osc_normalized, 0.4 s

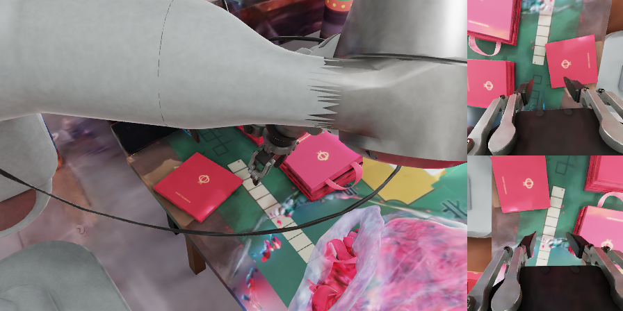R 417 -133 96, 3 24 -97, 99 15 7, 61. L 390 41 96, 12 -23 -97, -98 -17 -8, 61. Camera 20 -568 778, 40 55 -73, 81 -59 0

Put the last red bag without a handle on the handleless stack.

[-0.337, 0.180, -0.116, 0.008, 0.092, 0.139, -0.21, -0.414, 0.175, -0.120, 0.033, 0.099, 0.125, -0.21]
